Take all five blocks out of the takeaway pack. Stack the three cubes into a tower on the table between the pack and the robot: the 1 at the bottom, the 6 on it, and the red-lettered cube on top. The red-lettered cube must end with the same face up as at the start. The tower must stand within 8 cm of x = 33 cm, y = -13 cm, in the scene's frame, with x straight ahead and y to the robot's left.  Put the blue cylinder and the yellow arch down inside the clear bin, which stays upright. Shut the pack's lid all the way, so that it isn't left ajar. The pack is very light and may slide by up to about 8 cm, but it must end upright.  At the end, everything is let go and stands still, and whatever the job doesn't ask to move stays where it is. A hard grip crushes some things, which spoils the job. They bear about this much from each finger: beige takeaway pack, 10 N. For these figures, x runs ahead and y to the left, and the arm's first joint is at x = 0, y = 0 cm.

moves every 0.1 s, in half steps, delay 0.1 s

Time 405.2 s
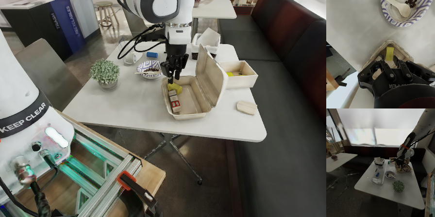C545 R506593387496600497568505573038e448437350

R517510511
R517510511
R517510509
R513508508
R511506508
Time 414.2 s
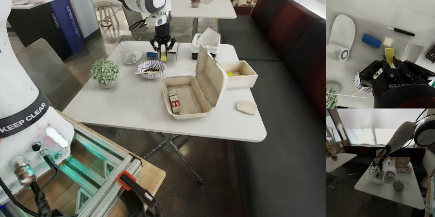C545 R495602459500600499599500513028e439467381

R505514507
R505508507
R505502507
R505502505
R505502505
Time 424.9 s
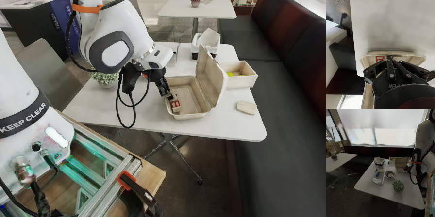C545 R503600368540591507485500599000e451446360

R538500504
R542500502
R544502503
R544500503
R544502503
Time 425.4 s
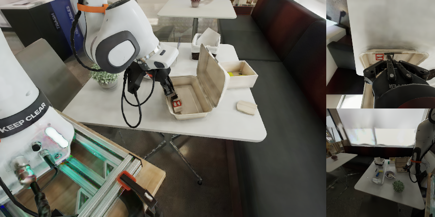C545 R507599369541591507486499599000e452446359

R544502503
R546502503
R546502501
R538502500
R529502498496496501500
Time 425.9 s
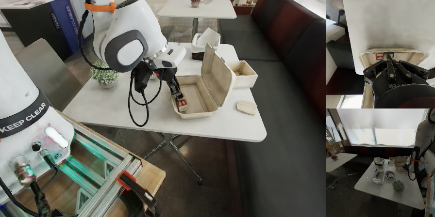C545 R513599370541591507487498599000e454446358

R520482499496496501500
R516464498494496501500
R512458498496498501500
R508450501
R496456510495498507500
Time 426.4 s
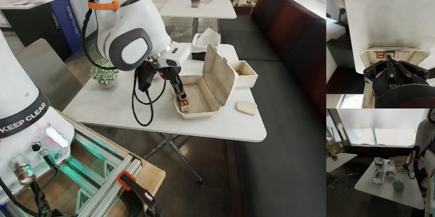C545 R516598369541591507486499599000e454445357

R486462510494498511500
R469472519492498523540
R462476524492500527540
R461478528491500529540
R469476528492500523538
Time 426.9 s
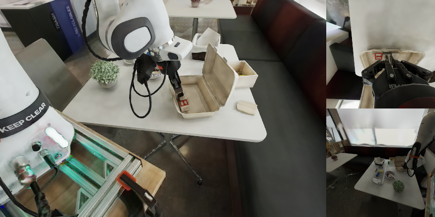C545 R511597371531595503487502599017e450441354

R474478524495500521529
R477480521495500517520
R479480519498500516511
R481480519498500516500
R481480521500500516500
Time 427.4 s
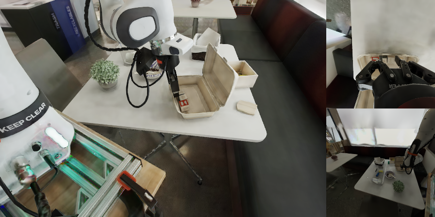C545 R507597374519598498487505599051e447438352

R479480521500500516500
R481480521500498514500
R483480520500498510500
R487480518503498509500
R487480516503498507500
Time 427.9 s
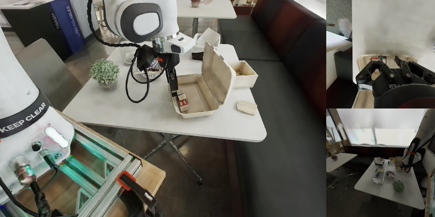C545 R505597375514599496488506599051e446437352

R487480516503498505500
R487480516503498505500
R490482515
R492486511
R497492506
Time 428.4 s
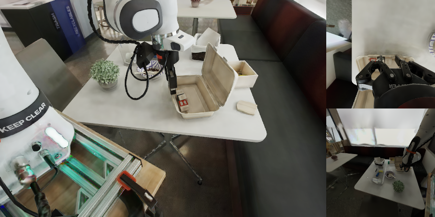C545 R504595376512599497487505599051e445436351

hold
R501502496
R501504496
R501504496
R501504496
R501504496
R501504496
R501504496
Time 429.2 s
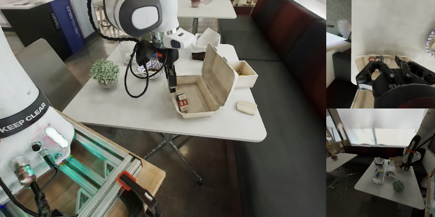C545 R504594377511599497487504599051e444435350

R501502496
R502502498
hold
R504502501
R504502501
R534502491503498494493
R561502483505498491493
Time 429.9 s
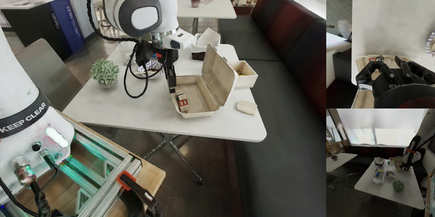C545 R504595377511599497487504599050e445435349

R574502479505496491495
R585506477508496489500
R588508483508496489500
R568510492507496491500
R551522500505496495500
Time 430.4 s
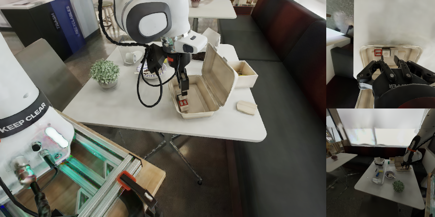C545 R516594371517598501486501599044e452437347

R538532506503496496500
R526540512
R520544513
R516544513
R514534512
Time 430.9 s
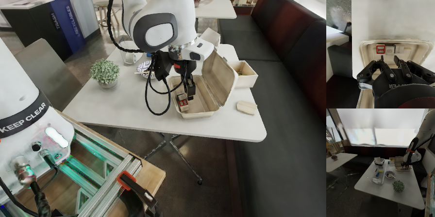C545 R520599370519598502485500599044e458441347

R513526510
R511520510
R503514509
R496510510
R499508508
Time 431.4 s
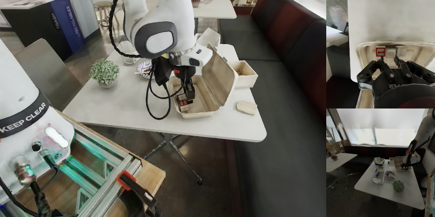C545 R520603370519598502485501599044e461444348

R495506507
R491504505
R491504503
R493502503
R495502503
